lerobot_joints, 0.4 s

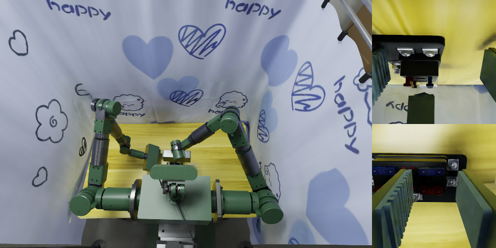R joints -128 -116 163 -108 -43 -44 -73, 268 21 50, 0 1 -100, -2 -100 -1, 32. L joints -34 98 -107 130 -114 45 11, 280 86 22, 0 -80 -60, 100 0 0, 66. Camera -158 -47 1252, 50 2 -86, 3 -100 -1
{"right_j1.pos": -127.7, "right_j2.pos": -116.3, "right_j3.pos": 162.5, "right_j4.pos": -108.1, "right_j5.pos": -43.0, "right_j6.pos": -44.3, "right_j7.pos": -73.1, "right_grip.pos": 37, "left_j1.pos": -34.5, "left_j2.pos": 97.8, "left_j3.pos": -107.4, "left_j4.pos": 130.5, "left_j5.pos": -114.0, "left_j6.pos": 45.3, "left_j7.pos": 11.3, "left_grip.pos": 77}

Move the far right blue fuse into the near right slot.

{"right_j1.pos": -129.1, "right_j2.pos": -117.3, "right_j3.pos": 161.7, "right_j4.pos": -108.1, "right_j5.pos": -45.1, "right_j6.pos": -43.5, "right_j7.pos": -71.0, "right_grip.pos": 31, "left_j1.pos": -34.5, "left_j2.pos": 97.8, "left_j3.pos": -107.4, "left_j4.pos": 130.5, "left_j5.pos": -114.0, "left_j6.pos": 45.3, "left_j7.pos": 11.3, "left_grip.pos": 77}
